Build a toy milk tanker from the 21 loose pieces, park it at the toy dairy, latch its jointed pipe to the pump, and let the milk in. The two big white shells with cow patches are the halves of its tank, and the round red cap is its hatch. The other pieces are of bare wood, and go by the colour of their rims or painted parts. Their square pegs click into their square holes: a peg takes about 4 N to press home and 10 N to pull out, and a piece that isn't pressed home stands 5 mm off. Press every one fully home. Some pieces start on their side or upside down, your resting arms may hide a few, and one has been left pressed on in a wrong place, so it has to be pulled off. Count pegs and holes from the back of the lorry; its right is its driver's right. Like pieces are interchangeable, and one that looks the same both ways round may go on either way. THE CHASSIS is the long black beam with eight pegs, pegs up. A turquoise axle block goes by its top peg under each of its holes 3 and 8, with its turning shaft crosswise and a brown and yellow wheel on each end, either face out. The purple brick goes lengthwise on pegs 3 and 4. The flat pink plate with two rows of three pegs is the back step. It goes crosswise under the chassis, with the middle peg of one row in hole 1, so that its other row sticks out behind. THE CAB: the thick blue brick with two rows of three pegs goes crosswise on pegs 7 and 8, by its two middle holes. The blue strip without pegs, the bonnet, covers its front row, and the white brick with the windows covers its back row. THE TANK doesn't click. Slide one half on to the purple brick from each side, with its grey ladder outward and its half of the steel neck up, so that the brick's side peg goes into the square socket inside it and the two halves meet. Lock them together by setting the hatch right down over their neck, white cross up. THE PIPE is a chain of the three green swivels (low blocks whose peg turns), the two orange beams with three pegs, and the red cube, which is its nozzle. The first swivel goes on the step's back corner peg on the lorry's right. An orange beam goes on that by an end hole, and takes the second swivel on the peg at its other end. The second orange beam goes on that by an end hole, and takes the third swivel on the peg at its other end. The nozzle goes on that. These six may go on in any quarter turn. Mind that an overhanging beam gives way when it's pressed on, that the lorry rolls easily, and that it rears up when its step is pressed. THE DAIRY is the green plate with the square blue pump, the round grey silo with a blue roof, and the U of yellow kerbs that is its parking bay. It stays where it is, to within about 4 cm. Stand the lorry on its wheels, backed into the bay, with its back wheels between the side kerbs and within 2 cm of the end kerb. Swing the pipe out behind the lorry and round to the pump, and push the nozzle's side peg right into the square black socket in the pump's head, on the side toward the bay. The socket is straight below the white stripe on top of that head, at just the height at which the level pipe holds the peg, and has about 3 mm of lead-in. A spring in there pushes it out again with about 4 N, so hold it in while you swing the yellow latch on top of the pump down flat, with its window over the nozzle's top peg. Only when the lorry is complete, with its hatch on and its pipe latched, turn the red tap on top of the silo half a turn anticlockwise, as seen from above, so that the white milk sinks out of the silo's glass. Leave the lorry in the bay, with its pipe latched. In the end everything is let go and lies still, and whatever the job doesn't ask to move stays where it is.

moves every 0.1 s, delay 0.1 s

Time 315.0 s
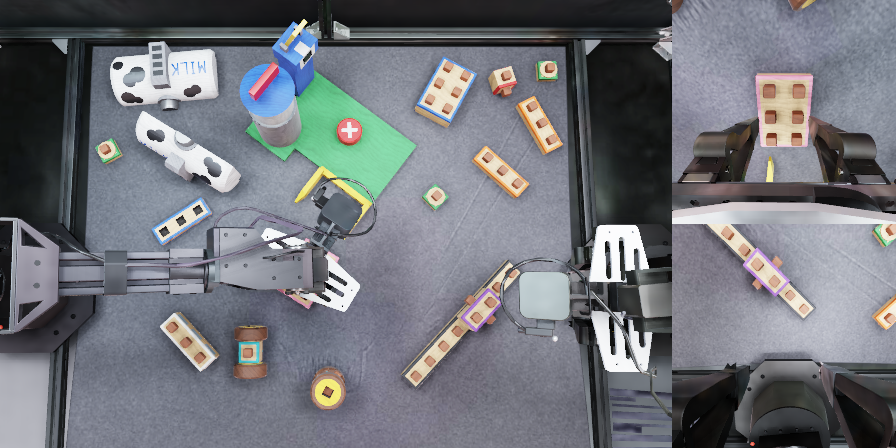C583 R575663246496600501501501400053 L490705254501600499414501551054

R499505501501501497500 L499503501
R499506501501500497500
R499505501501500497500
R500506502501501496500
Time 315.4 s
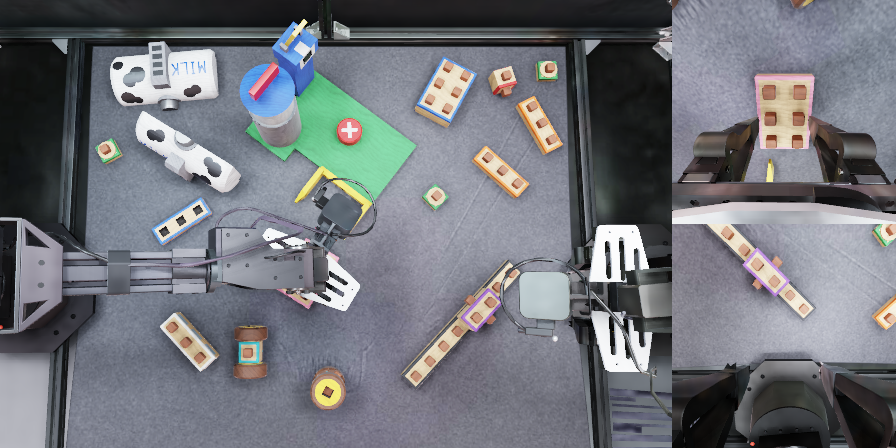C583 R575663246496600501501501400053 L490706254501600499414501551054

R499506502501501497500
R499505501501500497500
R499505501501500497500
R500506501500500497500
R499506501501500497500
R499506501501501497500
R499506501501501496500
R499506501501500496500
R499505501501500497500
R499506501501500497500
R499505501501500497500
R498505501501500497500 L501502500
R499507501501500496500 L500505500
R499506501501500497500 L501504499
R499506501501500496500 L500504499
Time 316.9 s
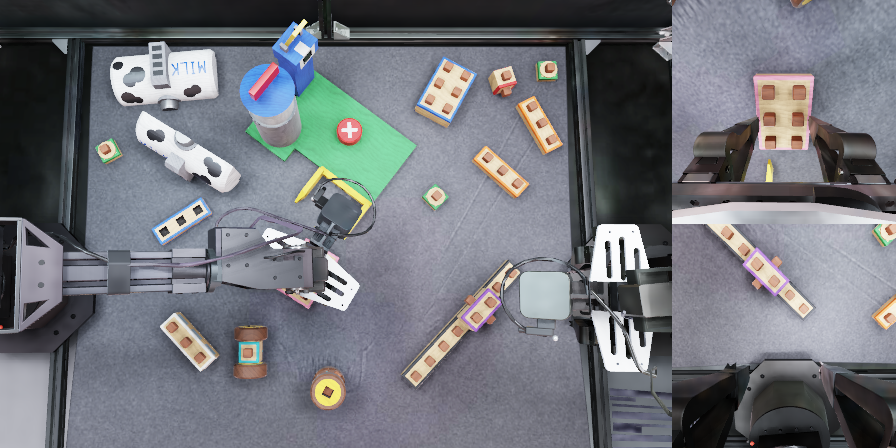C583 R575663246496600501501501400053 L490706254501600499414501551054

R499506501501500497500 L500503499
R499505501501501497500 L499502499
R499506501501500497500 L500503499
R499506502501500497500 L500502499
R499506501501501496500 L500502499
R499506500501500496500
R499505501501500497500
R499505501501500497500
R500506501501500497500
R499506501501500497500 L500502500
R499506501501500497500
R499506501501501496500 L500502500
R499505501501500497500 L500502498
R500506501501500496500
R499505500501500497500
R499506501501500497500 L500502500
R499505501501500497500 L501502500500500500460
R499506501501500497500 L500501499500500500460
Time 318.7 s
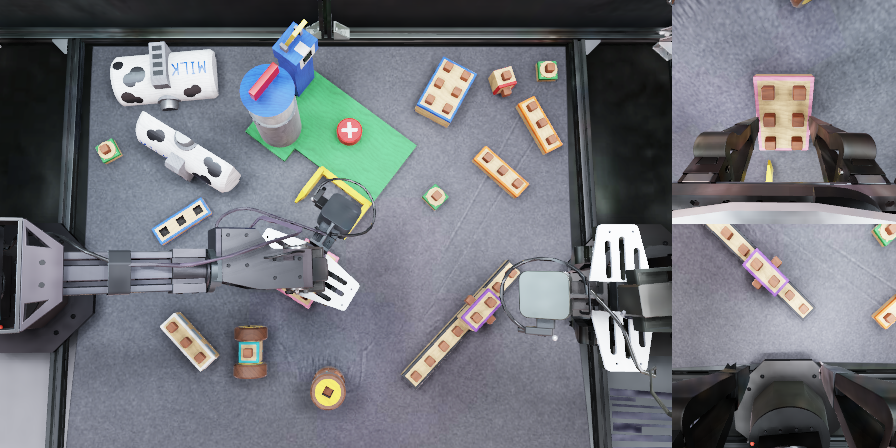C583 R575663246496600501501501400053 L490707254501600499414501551045

R499506501501500496500 L500501500500500500460
R499505501501500497500 L500501501500500500460
R499505501 L500500501500500500460
R499506501501500497500 L500501500
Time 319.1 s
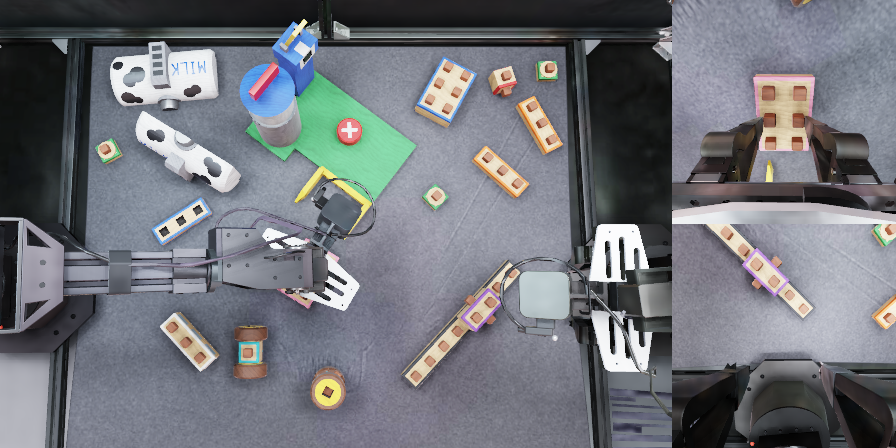C583 R575663246496600501501501400053 L490707254501600499414501551045

R499506501501500496500
R499506502501500496500
R499505501501500497500
R500506500501500497500
R500506501501500496500
R499506501501500497500
R499505501501500497500
R499506501501500496500
R499506501501500496500
R499506501501500497500
R499506501501500497500
R499506501501500497500
R499505501501501497500
R499505501501500497500
R500506501500500497500
R499506501501500496500
R499506501501500497500
R499506500501500497500 L499488500
R499506501501500497500 L499476500
R499506502501501496500 L500457500
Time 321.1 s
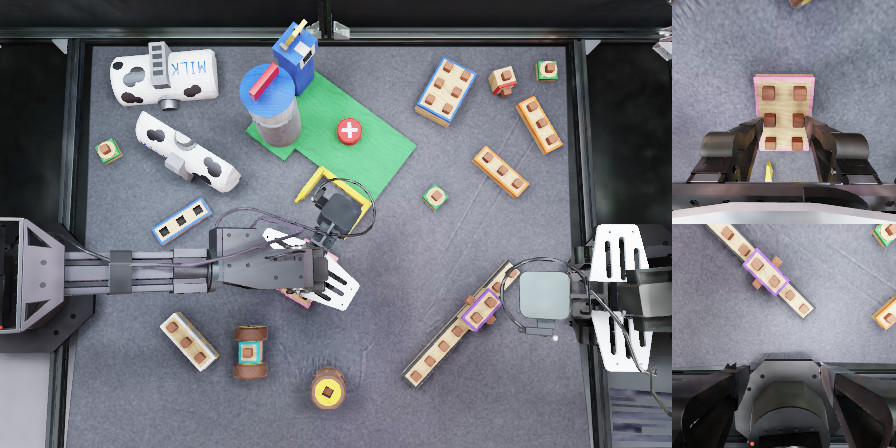C583 R575663246496600501501501400053 L489706254498600499414499551045

R499506501501500496500 L503441500
R488508506503501500500 L494436496500515496490
R476509510505501504500 L484439494501529497490
R457511519508501510500 L474453488501544497490
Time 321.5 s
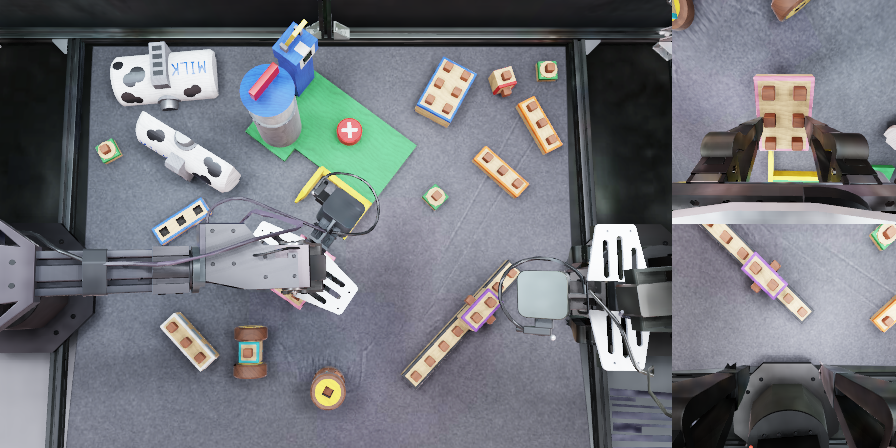C583 R572663247493600503501503400053 L487689254498600499423499564045

R443512525510502514500 L466468485500553498490
R432513528512502518500 L462478483500557498490
R425512529513500520500 L460482484500556499490
R422512527512498521500 L459485485500556499490
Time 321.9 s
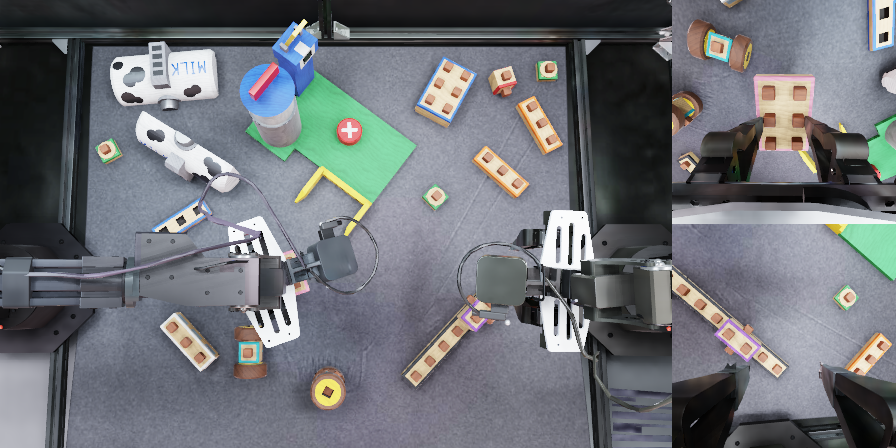C583 R551667255472595515497515401053 L475681249498600500484500599045

R421511526511496523500 L459487484500557499490
R419512520510492524500 L459488485500557498490
R418512515510488525500 L459489485500557499490
R420515503507482526500 L459490487500557499490
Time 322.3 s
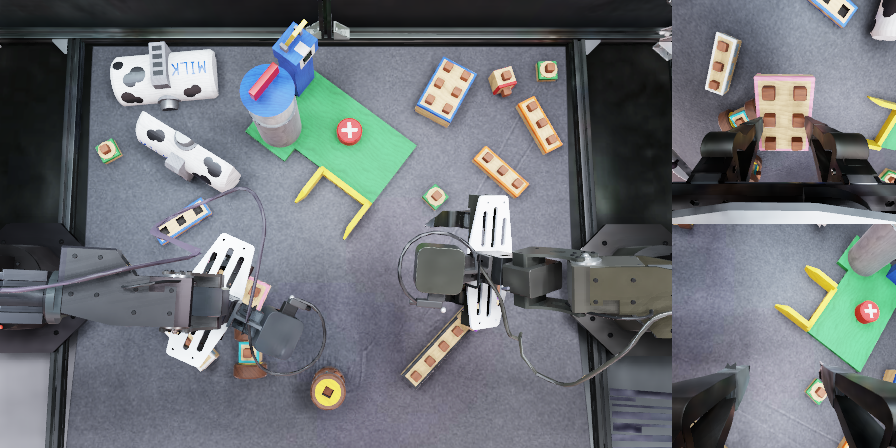C583 R523669262443579522499527404053 L461677245499600500555500583045

R422516493506477528500 L459492486500557499490
R431521475500471526500 L460493487500554500490
R440527457495465522500 L460495487500552500490
R464531438486458518500 L468498489499540501490
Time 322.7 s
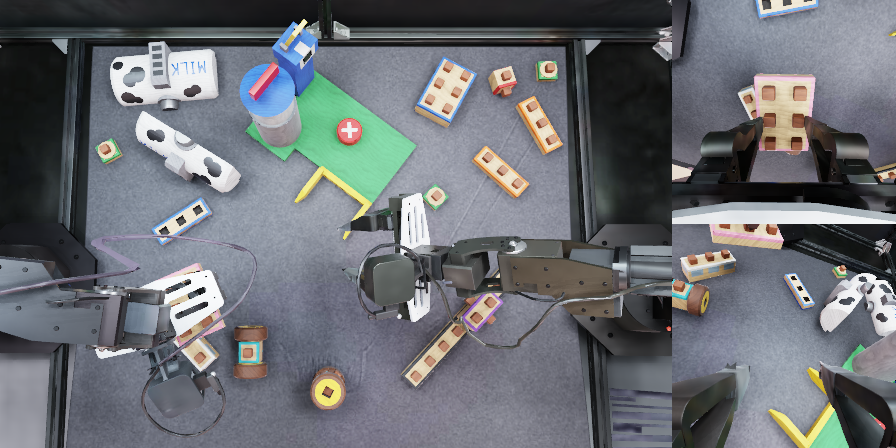C583 R498673256416553502518532407053 L447675241500600501596500527045

R482529428480454517500 L475500491499530501490
R509524426473454514500 L486501494499515501490
R528520429468456510500 L492502495499506501490
R537525442469462505500 L496502496
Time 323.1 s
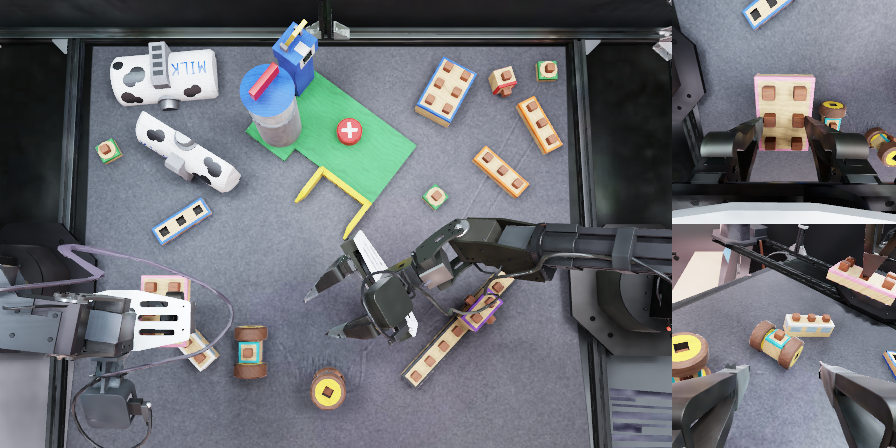C583 R498682231423529443562515423053 L442674240500600501600500502045

R538532455473469502500 L496502497
R522537470483482500500 L496501496
R505539480492492499500 L497502496
R495533485497498499500 L497501496
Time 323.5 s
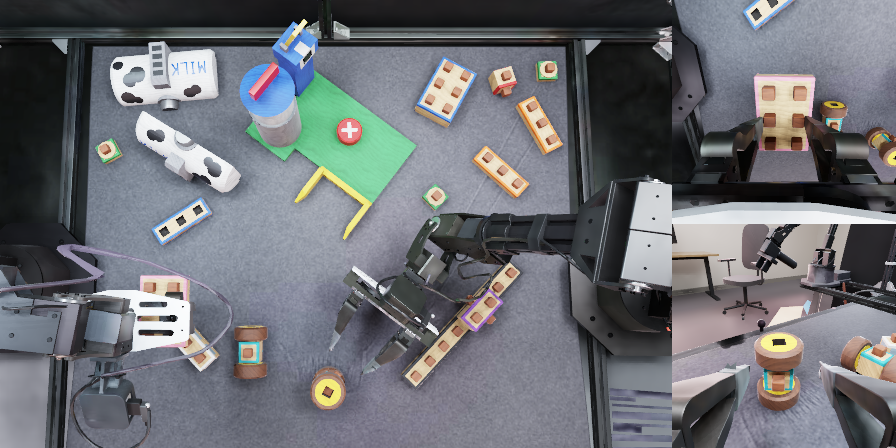C583 R505693221440513421580502440053 L441674240500600501600500502045

R494527482 L496502497
R496516487 L497501496
R500509492 L497502496
R502505495 L497502497
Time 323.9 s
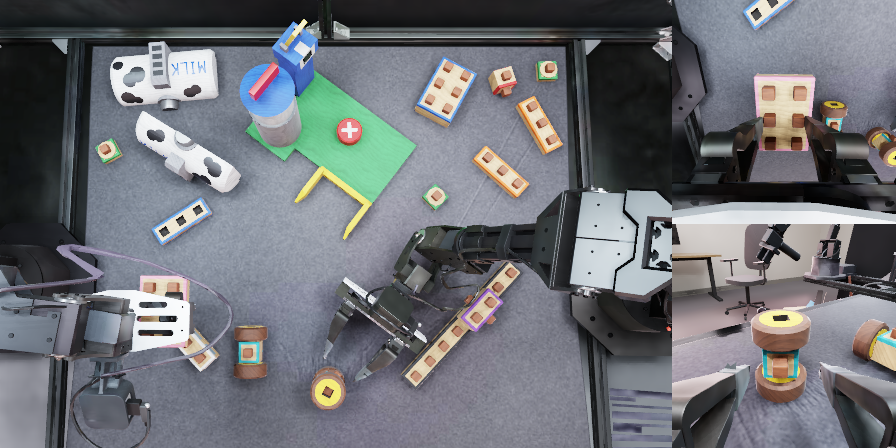C583 R503699217441512420580501440053 L441674240500600501600500502045

R503505496 L497501496
R503504496 L496502496
R503504496 L497501496
R503504496 L497501497
R502503496 L496502497
R502503497 L496502496
R503504497 L497502496
R503503497 L498501496
R502504497 L496502496
R503503496 L497502496
R503503496 L497501497
R503503496 L497502497
R502504497 L497502496
R502504497 L496503497
R503504497 L497502497
R503503497 L497502496
R503503496 L497502497
R503503496 L497501497
R503503497 L497502497
R502503497 L498501498
R502502497 L497501497
R503502496 L498501497
R502503496 L498501498
R502502496 L498501498
R502503497 L498501498
R502502497 L498501498
R503503497 L498501498
R501502499 L498501498
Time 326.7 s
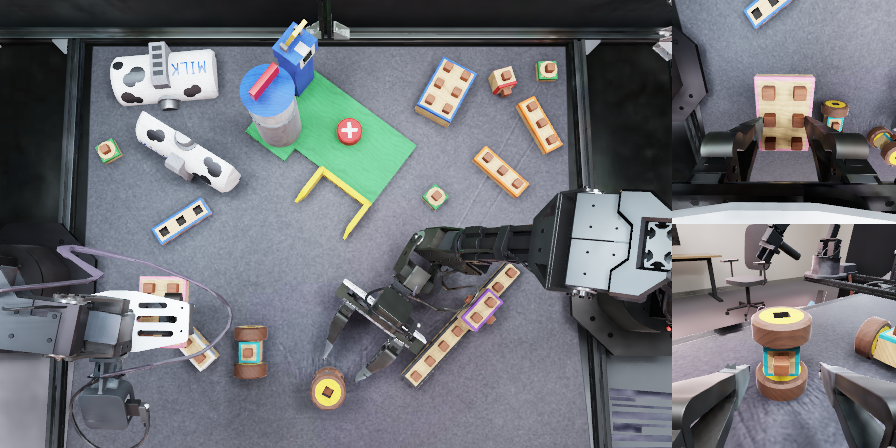C583 R503699217441512420580501441053 L441674240499600501600501502045

R502502498 L498501497
R500504492 L498501497
R498506488 L498501498
R499506488 L499500497
R497505490 L497502497
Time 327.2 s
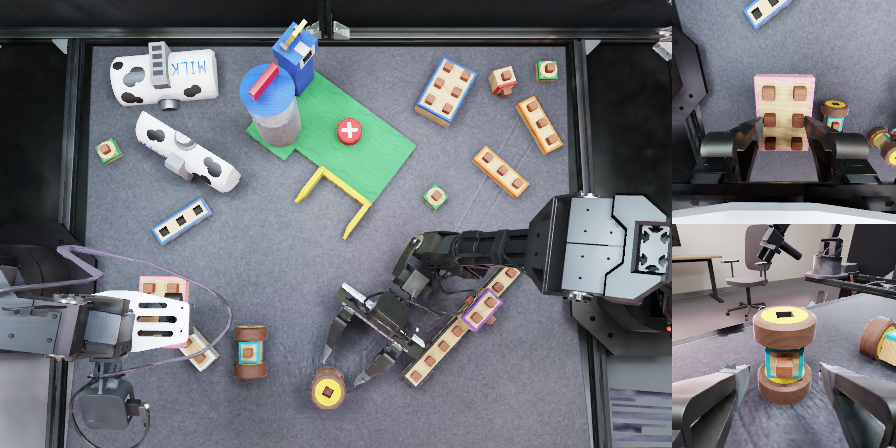C583 R503700214441512420581500441053 L441674240499600501600501502045

R495503492500500499500 L498501497
R496504491 L497501497
R497503493 L498501498
R497503493 L498501498
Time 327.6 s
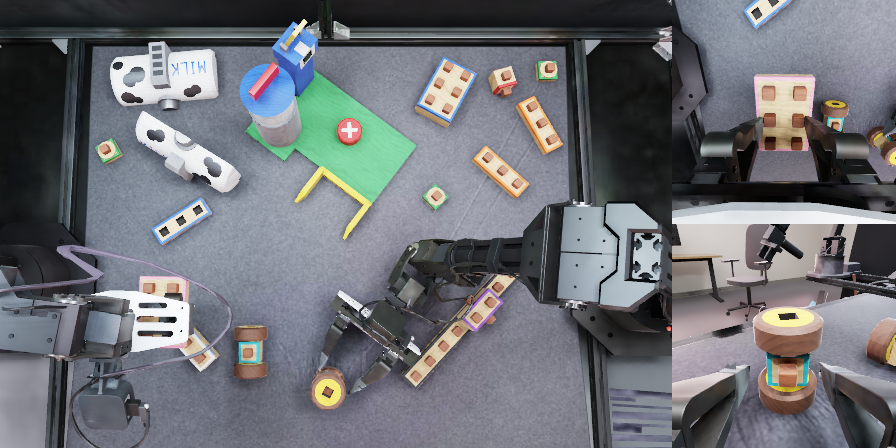C583 R501701211441512420581501441053 L441674240499600501600501502045

R495502493 L498501497
R496503492 L498501497
R497503492 L498501497
R498502496 L498501498
